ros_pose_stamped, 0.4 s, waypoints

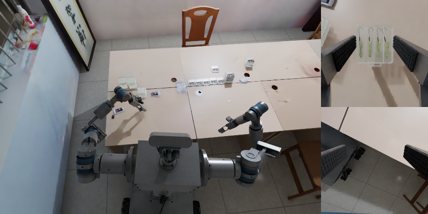R 341 -411 195, 22 4 -97, 57 -82 9, 93. L 558 182 55, 17 -40 -90, -92 -39 -1, 65. Camera -183 37 1388, 49 0 -87, 4 -100 2
right_pose: {position: {x: 0.3412, y: -0.4105, z: 0.1954}, orientation: {x: 0.947, y: 0.300, z: 0.114, w: 0.014}}
right_gripper: {position: 0.0931}
left_pose: {position: {x: 0.5584, y: 0.1819, z: 0.0552}, orientation: {x: 0.811, y: -0.541, z: 0.189, w: 0.121}}
left_gripper: {position: 0.0650}

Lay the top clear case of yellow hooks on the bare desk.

right_pose: {position: {x: 0.3431, y: -0.4084, z: 0.1972}, orientation: {x: 0.947, y: 0.301, z: 0.114, w: 0.014}}
left_pose: {position: {x: 0.5476, y: 0.1799, z: 0.0207}, orientation: {x: 0.800, y: -0.558, z: 0.183, w: 0.128}}
left_gripper: {position: 0.0588}
